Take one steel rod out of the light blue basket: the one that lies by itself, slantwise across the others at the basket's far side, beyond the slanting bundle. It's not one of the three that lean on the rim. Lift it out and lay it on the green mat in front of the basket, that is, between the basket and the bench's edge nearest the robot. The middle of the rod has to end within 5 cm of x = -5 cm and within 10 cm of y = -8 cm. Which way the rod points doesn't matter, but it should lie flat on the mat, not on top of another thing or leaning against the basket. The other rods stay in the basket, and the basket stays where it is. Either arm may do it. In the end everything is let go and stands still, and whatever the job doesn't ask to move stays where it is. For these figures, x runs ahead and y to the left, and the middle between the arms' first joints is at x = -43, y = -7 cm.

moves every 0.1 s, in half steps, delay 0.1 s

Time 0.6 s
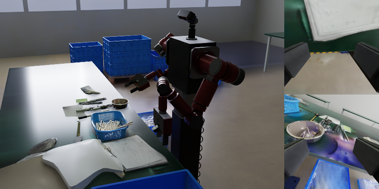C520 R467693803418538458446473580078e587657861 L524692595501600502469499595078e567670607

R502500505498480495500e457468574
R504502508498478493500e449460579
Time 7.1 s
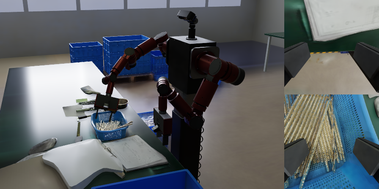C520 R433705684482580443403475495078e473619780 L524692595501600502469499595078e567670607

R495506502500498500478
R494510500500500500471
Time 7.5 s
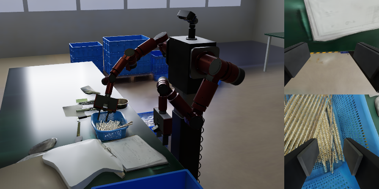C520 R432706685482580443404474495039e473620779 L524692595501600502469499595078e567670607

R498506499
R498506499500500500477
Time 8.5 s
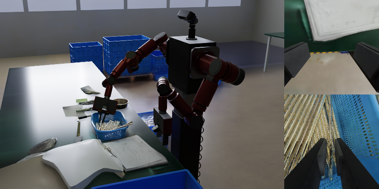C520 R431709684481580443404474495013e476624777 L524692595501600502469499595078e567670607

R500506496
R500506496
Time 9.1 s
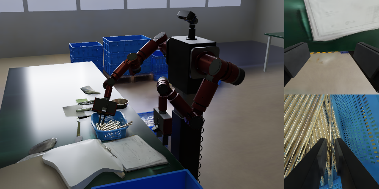C520 R430711682481580443404474495013e479627774 L524692595501600502469499595078e567670607

R499504497
hold
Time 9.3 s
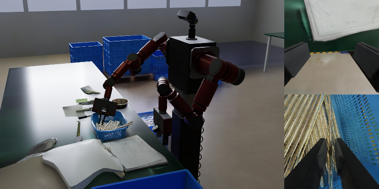C520 R430711682481580443404474495013e480627773 L524692595501600502469499595078e567670607

hold
hold
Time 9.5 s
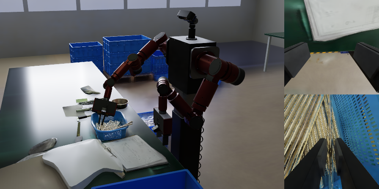C520 R430711682481580443404474495013e480628773 L524692595501600502469499595078e567670607

hold
R502502501500498500494
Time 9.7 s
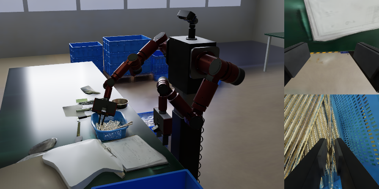C520 R430711682481580443404474495013e480628773 L524692595501600502469499595078e567670607

R502502501500498500494
R502500501
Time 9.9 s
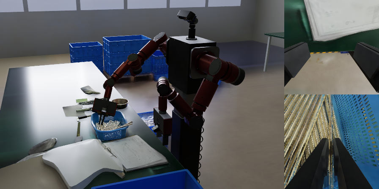C520 R430712682482580443404474494007e480628773 L524692595501600502469499595078e567670607

hold
hold
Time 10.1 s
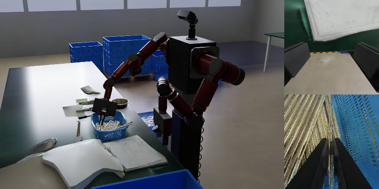C520 R430712682482580443404474494007e480628773 L524692595501600502469499595078e567670607

R500502500500500500494
R500502500500500500494
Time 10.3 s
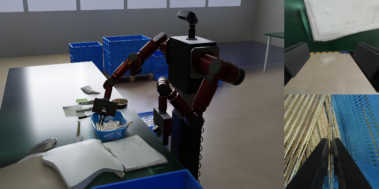C520 R430712682482580443404474494007e480628773 L524692595501600502469499595078e567670607

R500500500500500500494
hold
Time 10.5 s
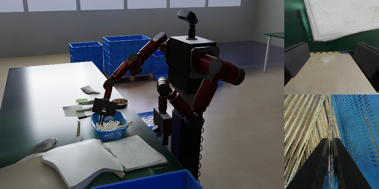C520 R430712682482580443404474494006e480628773 L524692595501600502469499595078e567670607

hold
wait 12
R502494501504502501494
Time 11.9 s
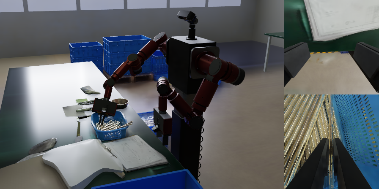C520 R430712682482580443404474494006e480628773 L524692595501600502469499595078e567670607

R506488500509504504494
R510482502511508506494
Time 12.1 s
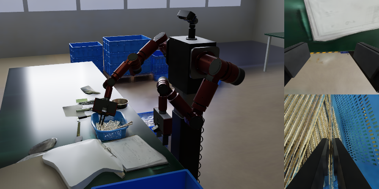C520 R431711682481581445404474495006e480626772 L524692595501600502469499595078e567670607

R516478502512510507494
R517478506515512506494
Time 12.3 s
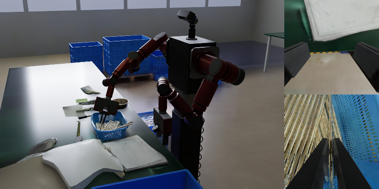C520 R432709682477583449404472498006e480622771 L524692595501600502469499595078e567670607

R522476504513516505494
R522460504500508504494
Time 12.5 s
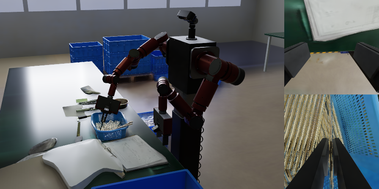C520 R435707683473585455404471502006e481617770 L524692595501600502469499595078e567670607

R522444504490498503494
R536436524490496498494
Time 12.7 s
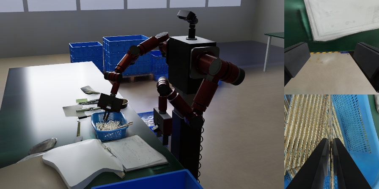C520 R438703683471584454405470504006e480610771 L524692595501600502469499595078e567670607

R554432538491492495494
R560432546495488492494
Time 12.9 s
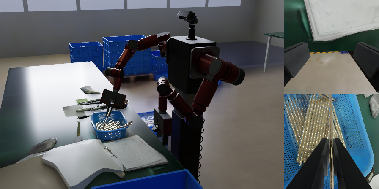C520 R444696685474583450404472503006e477601776 L524692595501600502469499595078e567670607

R565438548495486490494
R566438546495488492494
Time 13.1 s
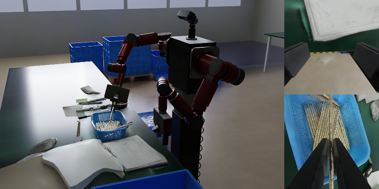C520 R451689690480583448403475498006e474592782 L524692595501600502469499595078e567670607

R566440546495488492494
R555450540495488492494
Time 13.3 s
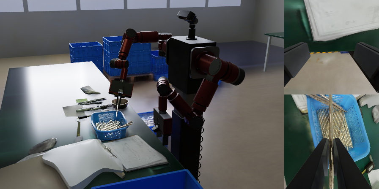C520 R459683695486582445403479494006e473585789 L524692595501600502469499595078e567670607

R542460531496492492494
R520480516
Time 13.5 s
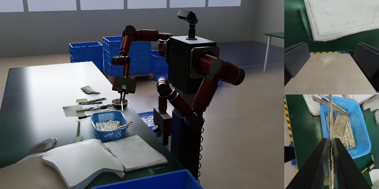C520 R465678699491582443402482490006e472581794 L524692595501600502469499595078e567670607

R503494503
hold
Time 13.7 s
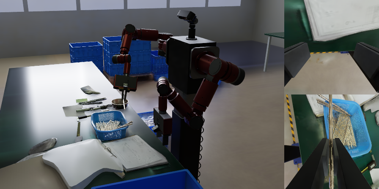C520 R466676700492582443402482489006e472579796 L524692595501600502469499595078e567670607

hold
R505516504500498500494e493512502
R517558511501492496494e480546503
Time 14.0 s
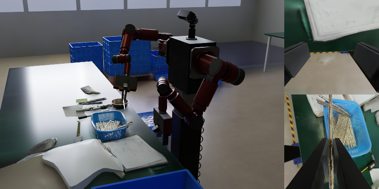C520 R466677700492582443402482489006e471580796 L524692595501600502469499595078e567670607

R535606522501484492494e466588506
R550636532502480488494e463614512
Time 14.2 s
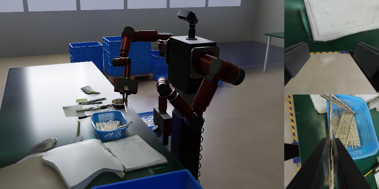C520 R469685701496582443403483484006e469587796 L524692595501600502469499595078e567670607

R562640538504482489494e472620513
R563620537502486490494e482606513
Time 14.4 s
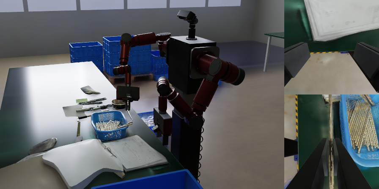C520 R474700705503582443404487476006e465598798 L524692595501600502469499595078e567670607

R544574525501492492495e491568512
R518530513e498526506
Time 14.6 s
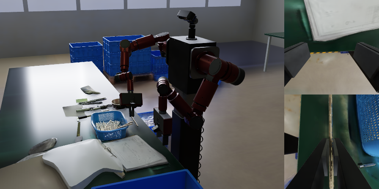C520 R480710708508582444405490471006e464608799 L524692595501600502469499595078e567670607

R504506501
hold
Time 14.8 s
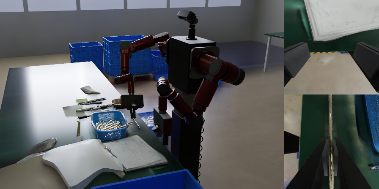C520 R481713709509583444405491471006e464611799 L524692595501600502469499595078e567670607

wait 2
R502502501
R502504501
R502504501
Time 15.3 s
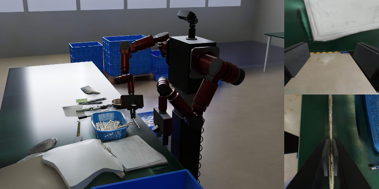C520 R481713709509583444405491471006e464611799 L524692595501600502469499595078e567670607

R502506501
R500504500
